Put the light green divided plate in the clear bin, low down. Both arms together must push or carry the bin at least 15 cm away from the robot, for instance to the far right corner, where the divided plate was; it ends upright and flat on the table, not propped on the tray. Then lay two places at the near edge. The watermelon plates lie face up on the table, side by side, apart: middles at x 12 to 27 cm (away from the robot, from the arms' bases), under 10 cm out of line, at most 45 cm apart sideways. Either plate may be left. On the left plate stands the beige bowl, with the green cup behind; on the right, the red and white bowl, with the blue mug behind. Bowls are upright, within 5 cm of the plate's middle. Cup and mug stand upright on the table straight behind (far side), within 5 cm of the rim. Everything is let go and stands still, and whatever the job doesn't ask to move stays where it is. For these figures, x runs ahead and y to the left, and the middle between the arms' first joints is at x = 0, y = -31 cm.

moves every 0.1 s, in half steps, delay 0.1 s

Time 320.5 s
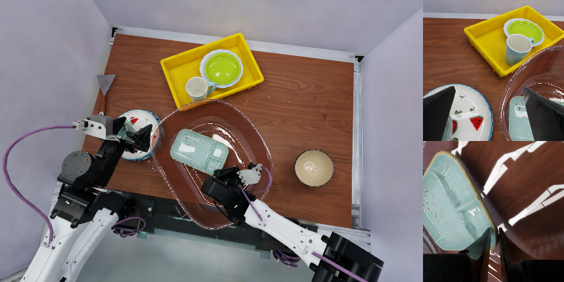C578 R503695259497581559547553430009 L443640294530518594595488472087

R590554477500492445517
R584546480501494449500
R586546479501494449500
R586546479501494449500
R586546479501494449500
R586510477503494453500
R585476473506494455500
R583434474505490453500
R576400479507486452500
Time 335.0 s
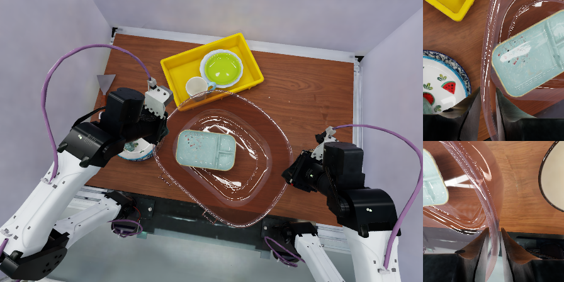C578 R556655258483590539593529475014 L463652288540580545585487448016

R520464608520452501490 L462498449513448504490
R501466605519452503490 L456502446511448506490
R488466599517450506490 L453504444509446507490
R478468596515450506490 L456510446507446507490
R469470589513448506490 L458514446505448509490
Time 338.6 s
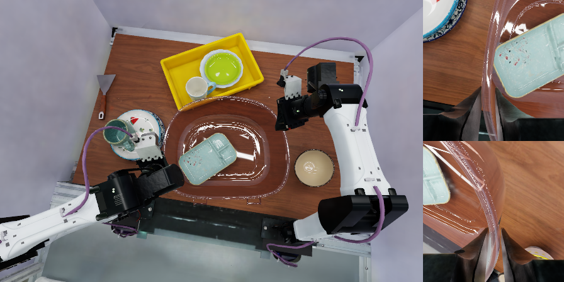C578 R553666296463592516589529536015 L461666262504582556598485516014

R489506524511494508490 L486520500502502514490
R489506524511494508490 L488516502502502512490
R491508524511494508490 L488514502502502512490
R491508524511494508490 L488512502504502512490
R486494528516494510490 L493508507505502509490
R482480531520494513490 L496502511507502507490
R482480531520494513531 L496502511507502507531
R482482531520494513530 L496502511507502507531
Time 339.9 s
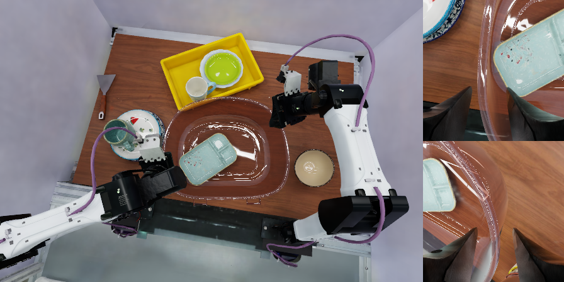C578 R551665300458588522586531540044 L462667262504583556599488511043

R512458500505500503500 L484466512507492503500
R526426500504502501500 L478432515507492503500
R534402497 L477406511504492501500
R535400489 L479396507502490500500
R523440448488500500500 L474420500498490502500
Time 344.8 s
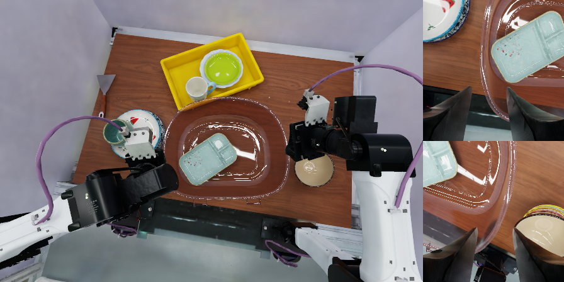C578 R557647271476589538596514526044 L461648261505583555599488510043

R487492469551546489500 L474496542519486481500
R492492489539538492500 L476498540519486481500
R497484494542540496500 L476502546527490480500
R500482500544544498500 L488502554535494477500
R503488493544546500500 L491510560541496474500
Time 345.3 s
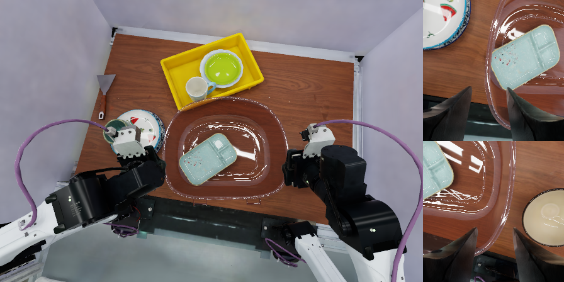C578 R555648260491580560599503511044 L457650265511577563596476512043

R509476491549550503500 L493502562544496471500
R519464505553554506500 L501478561548498469500
R522468513551554507500 L502464558550496468500
R525478517552554509500 L500462559548494471500
R527488516552554509500 L498464555548494471500
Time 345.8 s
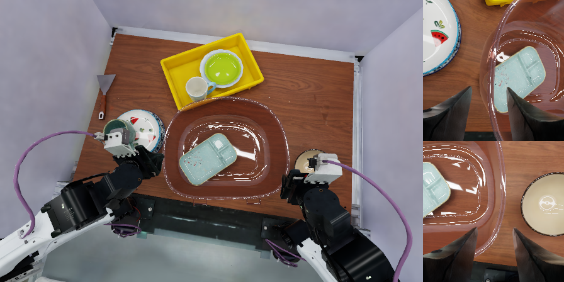C578 R556647253504562578600503493044 L455651272524558578591458503043

R523496519542546508500 L498480545535494479500
R519496521533538507500 L501488534526494486500
R514494526525530508500 L506494525517496491500
R505496523521522507500 L505500520511496494500
R499496520517514508500 L500502516509494495500
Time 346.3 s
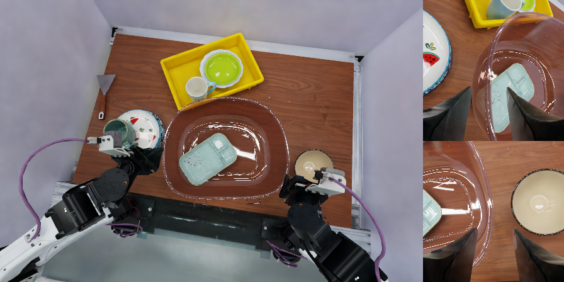C578 R560651253517552584597505477044 L455651276527545585587451497043

R497496519517512508500 L498504514509494495500
R496498517515510506500 L498506512507494495500
R496496517515510506500 L496502513507494495500
R494490517513508506500 L498496512507494495500
R494486517513508506500 L498492512507494495500
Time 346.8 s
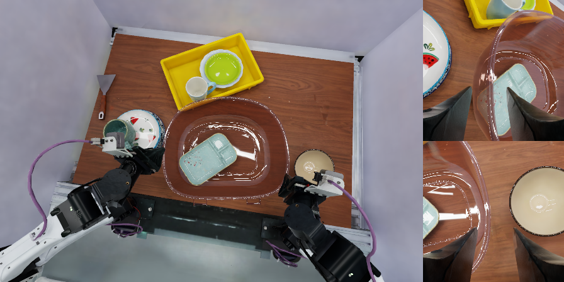C578 R560654253519550585597506475044 L455653276528543586587451496043

R492482517513508506500 L496492513505494495500
R494484515511508504500 L496492511505494495500
R494484515511506504500 L496494511505494495500
R494486515511506504500 L496494511505494495500
R494486515511506504500 L496494511503494495500
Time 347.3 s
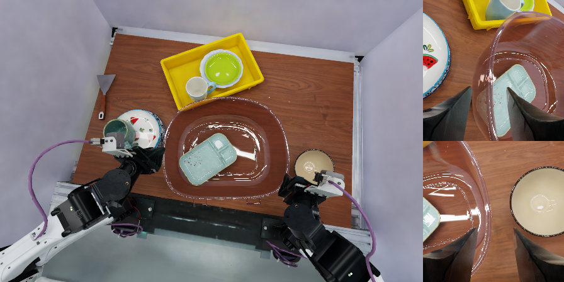C578 R560653254519549585596507475044 L455653276528543586587451496043

R494486515511506504500 L496494511503494495500
R494486515508506503500 L496494511503494495500
R494486515508506503500 L497494508503494495500
R494486515508506503500 L497494508503494495500
R494486515508506503500 L497494508503494495500
R494486515508506503500 L496494511503494495500
R494486513508506503500 L496494511503494495500
R494488511507504503500 L497496508503494495500
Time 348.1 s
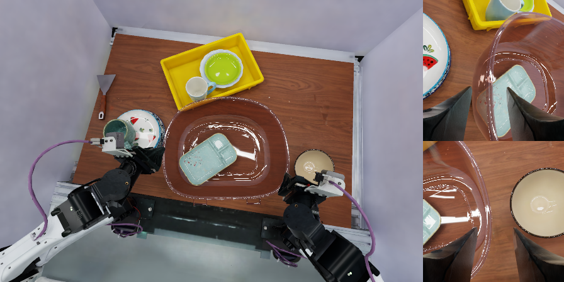C578 R560653255520548586596508473044 L455653277528542586587451496043

R497490507505502503500 L497496508503494495500
R499492504 L497496508503494495500
R501492504 L497496507503494495500
R500492502 L497498507503496495500
R500494502 L497498507501496496500
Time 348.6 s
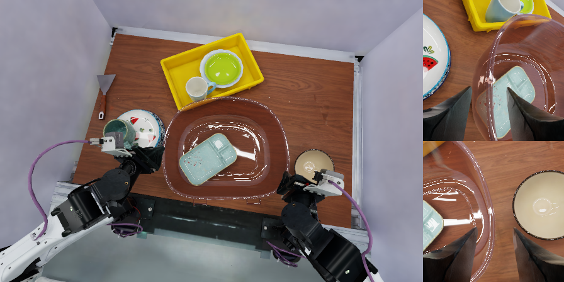C578 R559652255520547586596509473044 L455652277527542587587451496043

R502494502 L497498507501496496500
R502494502 L499496506
R502494502 L499496506
R502494502 L499496506
R502494502 L499496506
R497512492500504498500 L510514513501494496500
R491530483499506496500 L521530521501492496500
R489546483499508496500 L531544520501492496500
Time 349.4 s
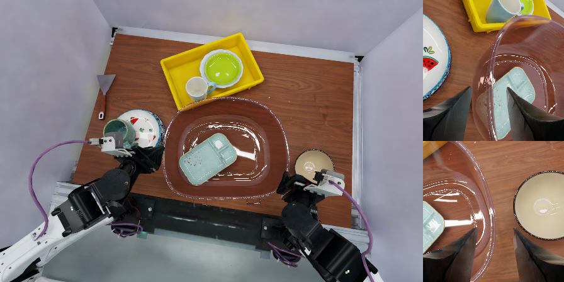C578 R558652255519546587596511473044 L455654278526542587587451497043

R496562486497508494500 L537550517501492494500
R507564493499510496500 L538538511504494489500
R506556499502508500500 L534530509506492487500
R500534502504504501500 L522512511506492485500
R498516502505502503500 L514498510506492487500
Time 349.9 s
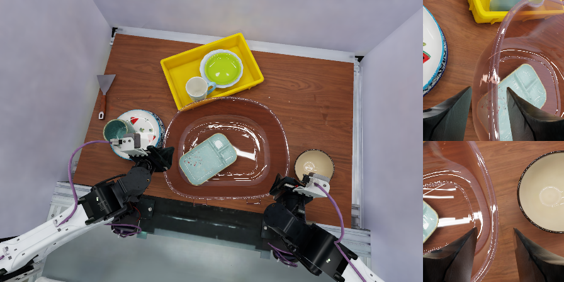C578 R556663254522547585595509470044 L461665279525544586588453498043

R498502502504502501460 L505490509504492487460
R502502500504502499460 L503496506503494492460
R504504497502502498470 L503498504501494494469
R505510493497496490482 L510492503503498490479
R505512493497496490482 L510492503503498490479
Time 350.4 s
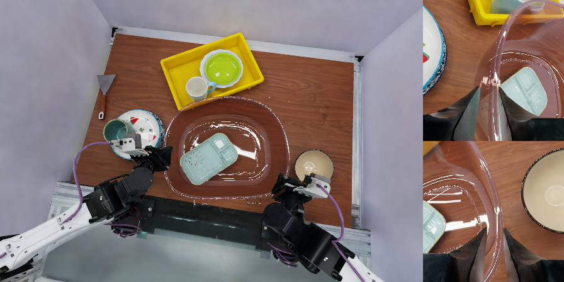C578 R556662255523545587593515468019 L460665279523542588588453500022

R505512493494496489482 L510492503503498490479
R505482495499496490490 L513456508506498483490
R506454499503498492490 L518418512511496478490
R504428501505500493490 L520386513512496474490
R507408503507500493490 L525358517515494467490
R508428501507500493485 L529360520519494461482
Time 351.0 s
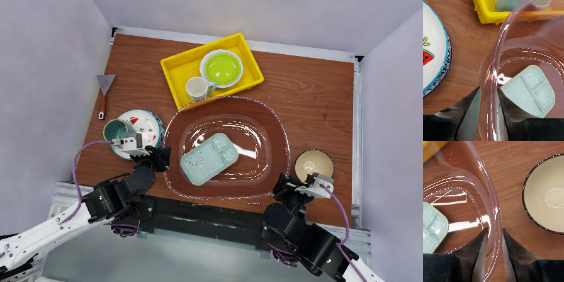C578 R555656255523544587593516467016 L459664279520546586591458501017

R510432499505500493486 L531352522520494459484
R512434498505498493486 L529352520520496459484
R510444497503498492490 L529362518520496459484
R510458497503498492490 L529374518520496457490
R510476497503498492490 L529392518520496457490
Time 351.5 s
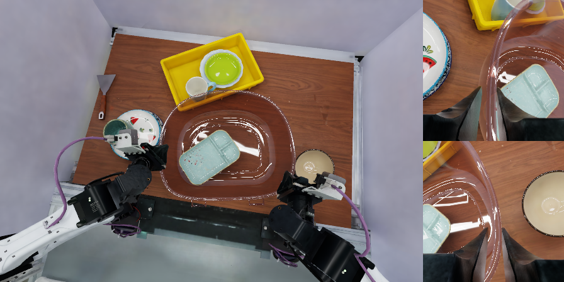C578 R555647256523543587593517467016 L459655279520546587591459501017

R510482497503498492490 L531398518520496457490
R510482497503498492490 L531398518520496457490
R510482497503498492490 L531398518520496457490
R510482497503498492490 L529398518520496457490
R510482497503498492490 L531398518520496457490
R510482497503498492490 L529400518520496457490
R510486497501498492490 L529402518518496459490
R508492497501498494490 L527406518518494459490
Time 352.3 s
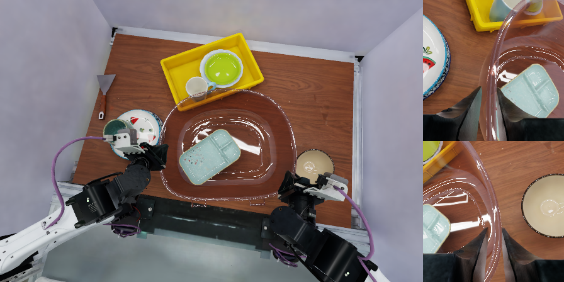C578 R555645256523542588593517467016 L460654279521545587591458500017

R508496497 L527408518518494459490
R508498497 L527410518518494459490
R508498497499498494490 L527410518518494459490
R506500497499498492490 L527410518518494459490
R506500497499498492490 L527410518518494459490
R506500497499498492490 L527410518518494459490
R508498497499498494490 L527412518519494461490
R508500497499500494490 L527416518517494461490
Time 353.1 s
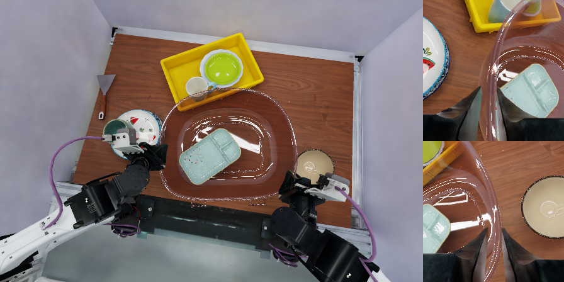C578 R555644256523541588593517468016 L460653279521545587591458500017

R508504497497500492490 L527424518517494461490
R506508497497500492490 L525430517515494461490
R506510497495498493490 L525434517515494461490
R506510497495498493490 L525434517515494461490
R506510497495498493490 L525434517515494463490
R504510497495498493490 L525434517515494463490
R504510497495498493490 L525434517515494463490
R504510497495498493490 L525434517515494463490
R504510497495500493490 L525434517515494463490
R504510497495498493490 L525436517515494463490
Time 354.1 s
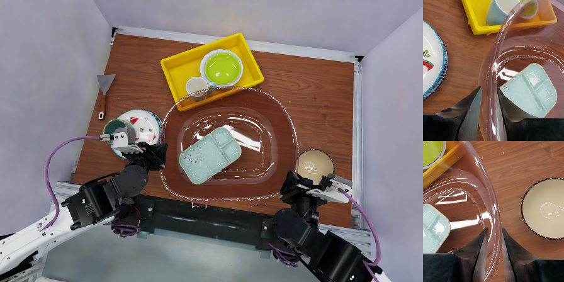C578 R556643256523540589593518468016 L460651279521544587590457500018

R504510497495498493490 L525438517515494463490
R503510495495498493490 L523440517513496464490
R503510495495498495490 L523444517513494466490
R503510495495500495490 L523444517513494466490
R503510495495500495490 L527444516513496466490
R503510495495500495490 L523444517513494466490
R507490517496498499490 L539420545515498463490
R511470537495498505490 L555394573517504463490
